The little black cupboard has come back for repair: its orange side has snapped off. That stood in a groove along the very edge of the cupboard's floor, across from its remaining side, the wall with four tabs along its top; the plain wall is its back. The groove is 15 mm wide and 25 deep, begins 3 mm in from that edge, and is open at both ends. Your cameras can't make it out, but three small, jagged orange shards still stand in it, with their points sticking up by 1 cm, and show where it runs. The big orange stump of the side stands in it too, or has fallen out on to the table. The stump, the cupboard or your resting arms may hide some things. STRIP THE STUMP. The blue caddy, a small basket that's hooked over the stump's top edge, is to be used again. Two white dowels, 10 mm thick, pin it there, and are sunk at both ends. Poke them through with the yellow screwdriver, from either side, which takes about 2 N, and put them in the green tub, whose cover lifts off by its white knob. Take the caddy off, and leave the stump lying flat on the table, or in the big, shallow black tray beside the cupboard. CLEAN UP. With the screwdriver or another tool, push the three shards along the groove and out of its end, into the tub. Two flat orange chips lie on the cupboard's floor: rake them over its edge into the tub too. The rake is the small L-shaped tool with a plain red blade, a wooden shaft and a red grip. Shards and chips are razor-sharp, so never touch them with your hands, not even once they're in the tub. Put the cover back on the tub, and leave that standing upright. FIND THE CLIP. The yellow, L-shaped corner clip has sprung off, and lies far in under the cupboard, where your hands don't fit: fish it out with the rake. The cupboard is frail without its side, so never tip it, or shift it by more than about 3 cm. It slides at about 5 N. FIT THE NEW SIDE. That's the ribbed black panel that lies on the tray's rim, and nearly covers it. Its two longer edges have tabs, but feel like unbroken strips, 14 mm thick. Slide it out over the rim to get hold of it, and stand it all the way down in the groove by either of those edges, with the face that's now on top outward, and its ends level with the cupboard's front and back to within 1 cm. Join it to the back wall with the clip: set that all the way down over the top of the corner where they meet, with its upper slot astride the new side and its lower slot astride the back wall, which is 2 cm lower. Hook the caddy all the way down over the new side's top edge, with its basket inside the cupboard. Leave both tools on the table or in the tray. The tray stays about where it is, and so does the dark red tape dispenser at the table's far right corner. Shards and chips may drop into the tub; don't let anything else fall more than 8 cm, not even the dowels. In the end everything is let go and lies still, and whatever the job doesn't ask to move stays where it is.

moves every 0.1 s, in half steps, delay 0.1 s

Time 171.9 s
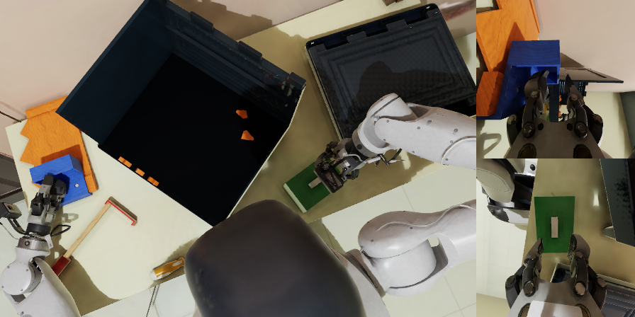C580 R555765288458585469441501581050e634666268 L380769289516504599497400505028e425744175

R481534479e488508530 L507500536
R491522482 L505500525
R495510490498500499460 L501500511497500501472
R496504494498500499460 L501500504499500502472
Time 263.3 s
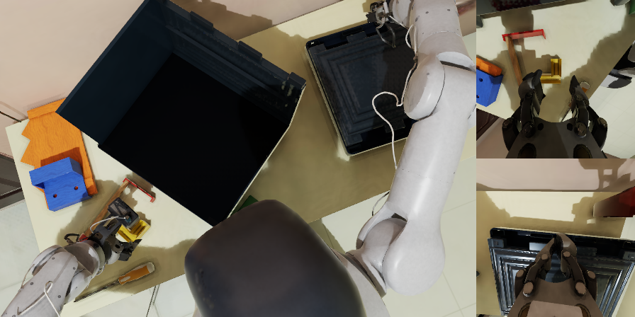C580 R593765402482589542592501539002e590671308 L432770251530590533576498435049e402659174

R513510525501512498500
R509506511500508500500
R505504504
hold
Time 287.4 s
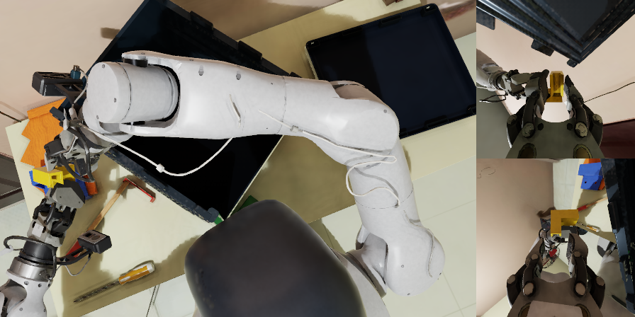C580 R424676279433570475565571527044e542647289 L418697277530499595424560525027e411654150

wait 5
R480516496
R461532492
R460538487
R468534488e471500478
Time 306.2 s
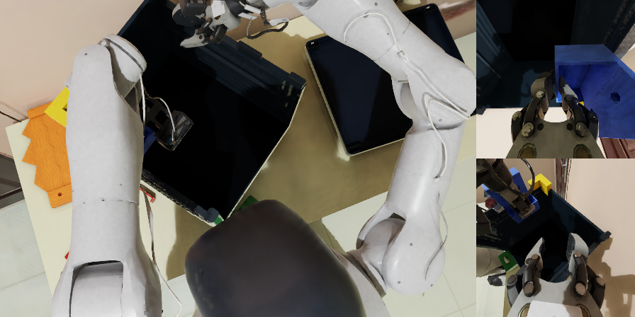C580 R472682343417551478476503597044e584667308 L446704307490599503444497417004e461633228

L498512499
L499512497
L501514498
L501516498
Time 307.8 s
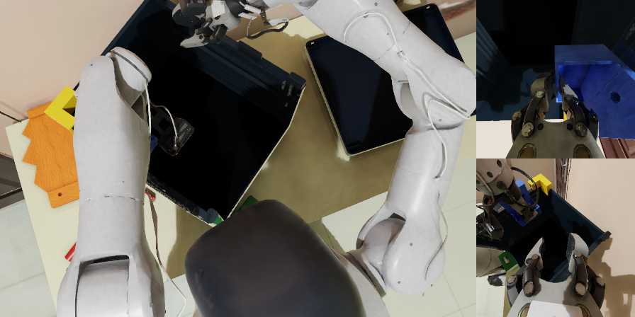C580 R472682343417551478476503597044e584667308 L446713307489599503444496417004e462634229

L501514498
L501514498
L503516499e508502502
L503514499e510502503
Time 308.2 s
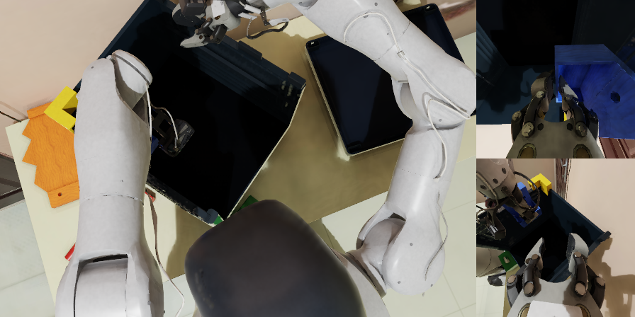C580 R472682343417551478476503597044e584667308 L446716307490599503444497417004e462634229

L496514499
L496514499
L500500500
L500500500
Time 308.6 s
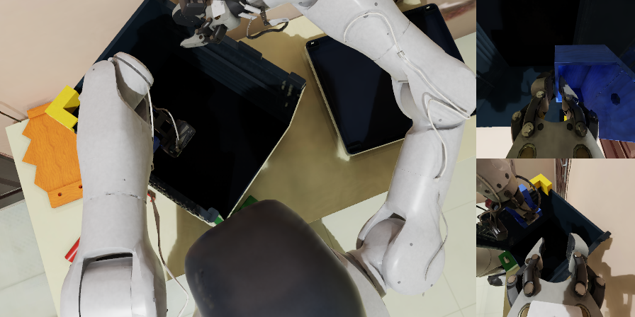C580 R472682343417551478476503597044e584667308 L446717307490599503444497417004e463635229

hold
hold
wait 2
L500500500502500501520
L500500500502500501520
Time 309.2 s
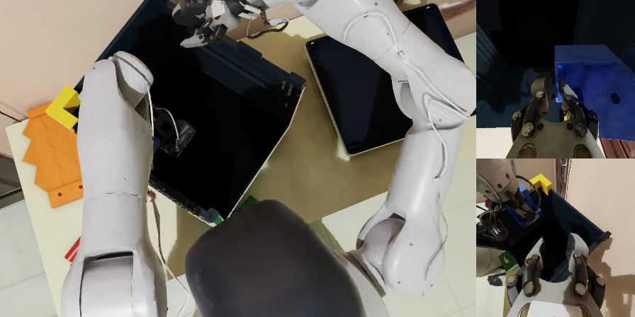C580 R472682343417551478476503597044e584667308 L446717307489599503444497417006e463635230

L501500498500500500516
hold
hold
hold
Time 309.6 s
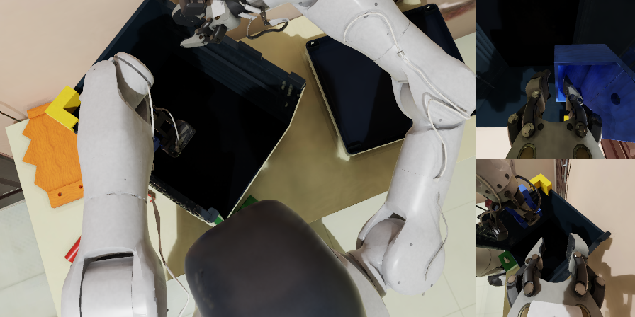C580 R472682343417551478476503597044e584667308 L446717307489599504444497417023e463634229

hold
L500474500
L499448502
L501430504509500499500
L504430501513500498500
L516430497528500492500
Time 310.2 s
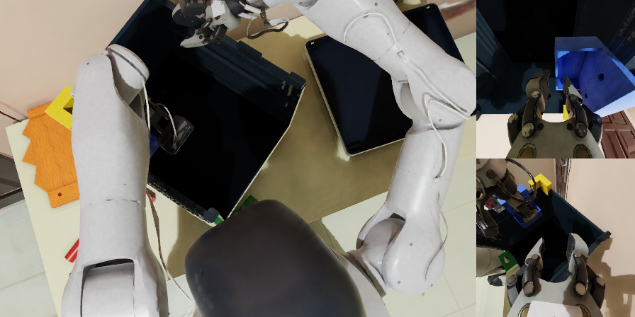C580 R472682343417551478476503597044e584667308 L446708307490599506444499417023e464632226

L525432495542500488500
L525438489539498489500
L523446486533500490500
L520458490526500492500
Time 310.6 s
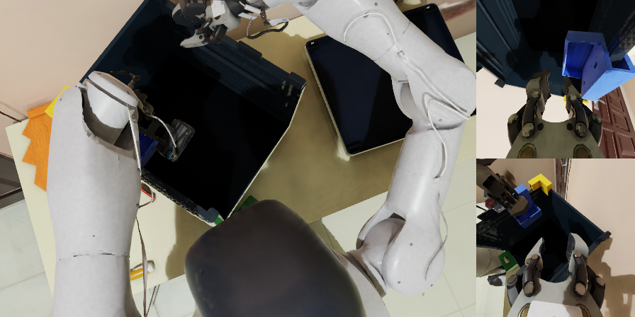C580 R472682343417551478476503597044e584667308 L450695307496595531445524420023e462622211

L515464492521500494500e509480446
L513476494516500497500e515488465
L502486494511498499500
L501494496
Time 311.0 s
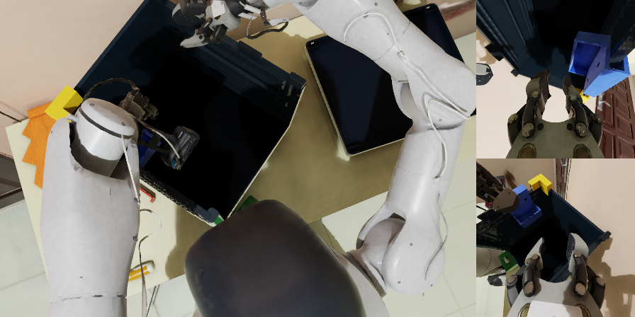C580 R472682343417551478476503597044e584667308 L453689306500590544446537424023e462618201

hold
hold
hold
hold
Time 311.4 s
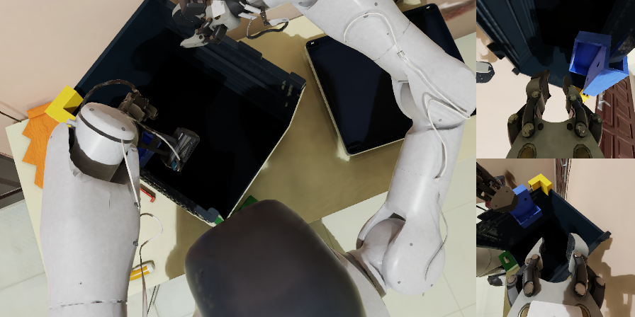C580 R472682343417551478476503597044e584667308 L453688306500589545447538425023e463618200

hold
hold
hold
hold
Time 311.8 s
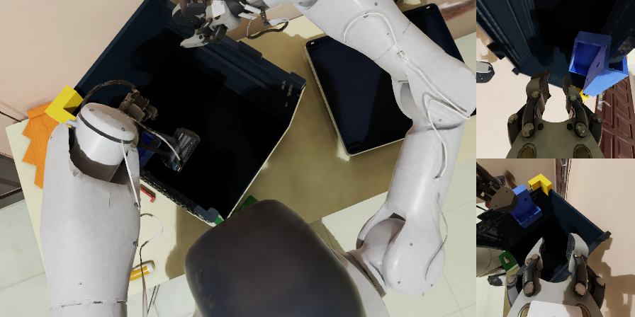C580 R472682343417551478476503597044e584667308 L453688306500589545447538425023e463618200

hold
hold
hold
hold
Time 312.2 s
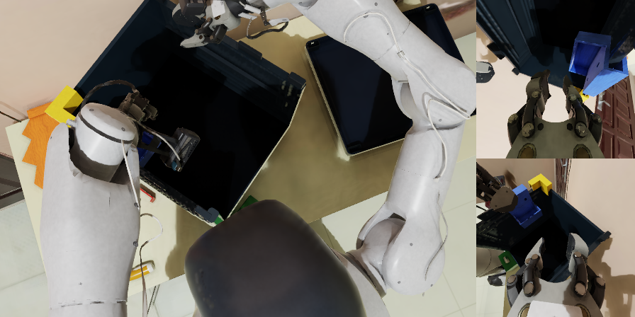C580 R472682343417551478476503597044e584667308 L453688306500589545447538425023e463618200

hold
hold
hold
hold
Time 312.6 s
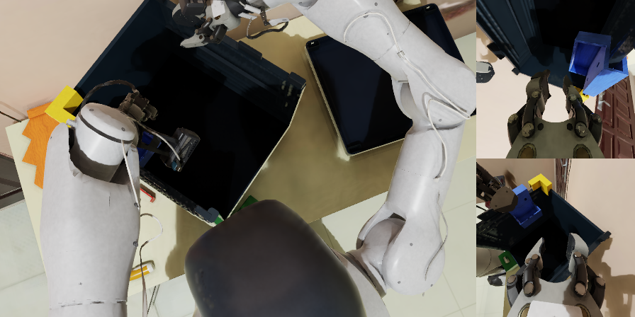C580 R472682343417551478476503597044e584667308 L453688306500589545447538425023e463618200

done
